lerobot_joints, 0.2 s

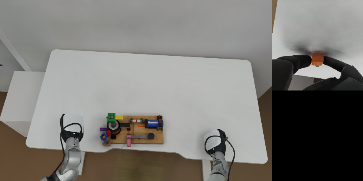R joints -21 -58 88 50 -29 14 -39, 304 -438 14, 27 -55 -79, 88 48 -3, 19, tips -11 94 189, -10 129 192, -17 98 120, -37 101 116, -58 103 121. L joints -10 78 -33 -42 67 44 -51, 336 249 169, 34 37 -86, 94 -17 30, 35, tips -6 79 199, -5 128 203, 5 92 124, 26 97 121, 46 101 126. Camera -3 -30 1193, 45 0 -89, 0 -100 0
{"right_j1.pos": -20.7, "right_j2.pos": -58.2, "right_j3.pos": 88.2, "right_j4.pos": 50.1, "right_j5.pos": -28.8, "right_j6.pos": 14.3, "right_j7.pos": -38.7, "right_grip.pos": 20, "right_thumb_x.pos": -11.2, "right_thumb_y.pos": 94.1, "right_thumb_z.pos": 189.1, "right_index_x.pos": -10.5, "right_index_y.pos": 128.6, "right_index_z.pos": 191.7, "right_middle_x.pos": -16.9, "right_middle_y.pos": 97.9, "right_middle_z.pos": 120.2, "right_ring_x.pos": -37.5, "right_ring_y.pos": 100.9, "right_ring_z.pos": 116.2, "right_little_x.pos": -57.9, "right_little_y.pos": 102.8, "right_little_z.pos": 120.6, "left_j1.pos": -10.1, "left_j2.pos": 78.1, "left_j3.pos": -33.2, "left_j4.pos": -42.2, "left_j5.pos": 66.7, "left_j6.pos": 44.3, "left_j7.pos": -51.3, "left_grip.pos": 34, "left_thumb_x.pos": -5.7, "left_thumb_y.pos": 78.8, "left_thumb_z.pos": 199.1, "left_index_x.pos": -4.7, "left_index_y.pos": 128.3, "left_index_z.pos": 203.5, "left_middle_x.pos": 5.2, "left_middle_y.pos": 91.9, "left_middle_z.pos": 124.5, "left_ring_x.pos": 25.5, "left_ring_y.pos": 97.3, "left_ring_z.pos": 121.3, "left_little_x.pos": 45.6, "left_little_y.pos": 100.6, "left_little_z.pos": 125.9}

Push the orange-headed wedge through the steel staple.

{"right_j1.pos": -20.7, "right_j2.pos": -58.1, "right_j3.pos": 88.2, "right_j4.pos": 50.2, "right_j5.pos": -28.8, "right_j6.pos": 14.3, "right_j7.pos": -38.7, "right_grip.pos": 0, "right_thumb_x.pos": -11.2, "right_thumb_y.pos": 94.1, "right_thumb_z.pos": 189.1, "right_index_x.pos": -10.5, "right_index_y.pos": 128.5, "right_index_z.pos": 191.7, "right_middle_x.pos": -16.9, "right_middle_y.pos": 97.9, "right_middle_z.pos": 120.2, "right_ring_x.pos": -37.5, "right_ring_y.pos": 100.9, "right_ring_z.pos": 116.2, "right_little_x.pos": -57.9, "right_little_y.pos": 102.8, "right_little_z.pos": 120.5, "left_j1.pos": -10.1, "left_j2.pos": 78.1, "left_j3.pos": -33.2, "left_j4.pos": -42.2, "left_j5.pos": 66.7, "left_j6.pos": 44.3, "left_j7.pos": -51.3, "left_grip.pos": 38, "left_thumb_x.pos": -5.7, "left_thumb_y.pos": 79.4, "left_thumb_z.pos": 198.9, "left_index_x.pos": -4.7, "left_index_y.pos": 128.1, "left_index_z.pos": 203.3, "left_middle_x.pos": 5.2, "left_middle_y.pos": 91.9, "left_middle_z.pos": 124.4, "left_ring_x.pos": 25.5, "left_ring_y.pos": 97.4, "left_ring_z.pos": 121.2, "left_little_x.pos": 45.5, "left_little_y.pos": 100.6, "left_little_z.pos": 125.9}
